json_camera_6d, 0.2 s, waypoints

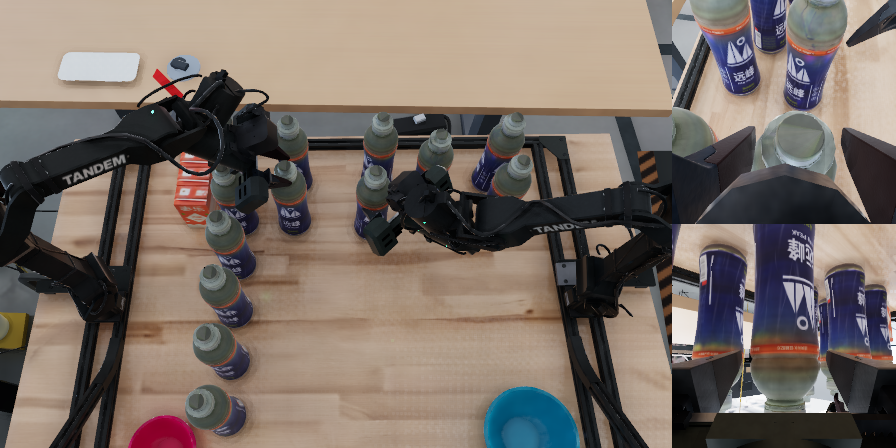R 86 -46 967, -58 -32 75, -72 63 -29, 77. L -91 -94 925, 73 22 65, 10 90 -43, 48. Camera 1018, -1 -42 -91
{"right": {"position": [0.086, -0.046, 0.967], "rotation": [0.377, 0.706, 0.600, -0.722, 0.630, -0.287], "gripper": 0.077}, "left": {"position": [-0.091, -0.094, 0.925], "rotation": [0.679, -0.377, -0.630, 0.104, 0.899, -0.426], "gripper": 0.048}}

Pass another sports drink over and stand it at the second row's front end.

{"right": {"position": [0.072, -0.053, 0.984], "rotation": [0.380, 0.704, 0.600, -0.722, 0.631, -0.283], "gripper": 0.077}, "left": {"position": [-0.099, -0.098, 0.918], "rotation": [0.686, -0.380, -0.621, 0.113, 0.898, -0.425], "gripper": 0.048}}
